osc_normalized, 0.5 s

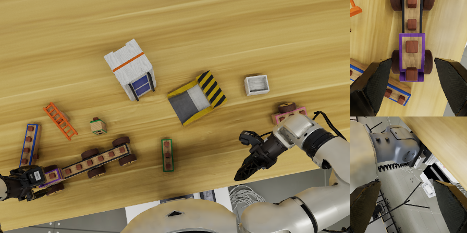R 103 -176 138, -44 69 -57, 30 -49 -82, 63. L 178 330 102, 9 -36 -93, -98 -21 -1, 51. Camera 126 -11 894, 19 -4 -98, -18 -98 0

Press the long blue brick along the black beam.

[0.000, 0.000, 0.000, 0.000, 0.000, 0.000, -0.60, -0.005, 0.194, 0.097, 0.431, 0.103, -0.187, -0.28]
